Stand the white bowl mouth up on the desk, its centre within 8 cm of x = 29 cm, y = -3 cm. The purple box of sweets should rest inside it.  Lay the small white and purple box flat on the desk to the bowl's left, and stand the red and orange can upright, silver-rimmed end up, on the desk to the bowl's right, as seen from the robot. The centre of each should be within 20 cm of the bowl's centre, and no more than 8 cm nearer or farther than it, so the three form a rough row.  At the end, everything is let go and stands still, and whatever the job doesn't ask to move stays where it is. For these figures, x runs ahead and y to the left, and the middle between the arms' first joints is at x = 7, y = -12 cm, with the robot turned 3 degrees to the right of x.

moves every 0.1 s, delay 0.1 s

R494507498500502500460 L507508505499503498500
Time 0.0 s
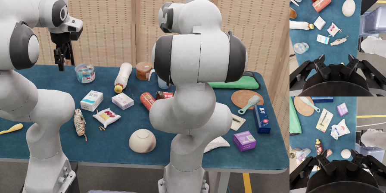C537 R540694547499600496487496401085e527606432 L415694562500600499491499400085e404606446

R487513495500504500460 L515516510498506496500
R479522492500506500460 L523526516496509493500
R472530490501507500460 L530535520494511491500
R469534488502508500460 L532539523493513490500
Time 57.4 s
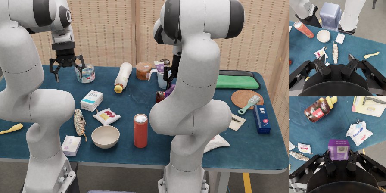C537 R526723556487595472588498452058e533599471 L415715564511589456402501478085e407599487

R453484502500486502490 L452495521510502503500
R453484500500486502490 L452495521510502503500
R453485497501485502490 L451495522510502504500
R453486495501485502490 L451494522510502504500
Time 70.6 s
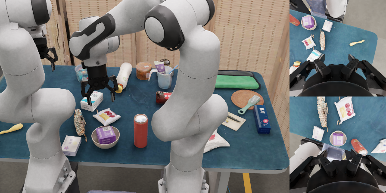C537 R453720531510595470594500533082e519600475 L386711574505596474402500479085e404599484

hold
hold
hold
hold
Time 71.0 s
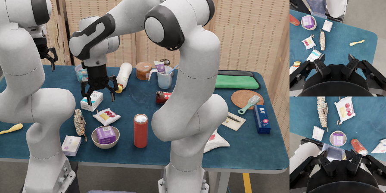C537 R453720531510595470594500533082e519600475 L386711574505596474402500479085e404599484

done
